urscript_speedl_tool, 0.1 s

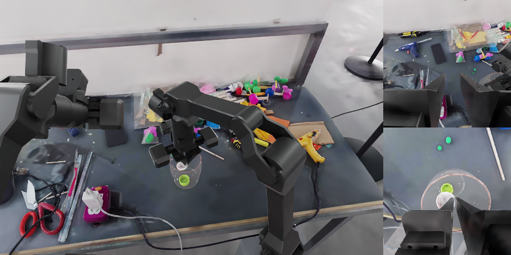R -20 604 409, 2 100 -3, 91 -1 42, 3. L -233 404 399, 2 76 66, 100 0 -2, 22. Camera 699, 0 74 67, 100 0 0

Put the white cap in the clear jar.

speedl(in_tool([0.004, 0.000, 0.059, 0.00, 0.00, 0.00]), a=5) # right
rq_move(255) # right
speedl(in_tool([0.000, 0.000, 0.000, 0.00, 0.00, 0.00]), a=5) # left
rq_move(191) # left
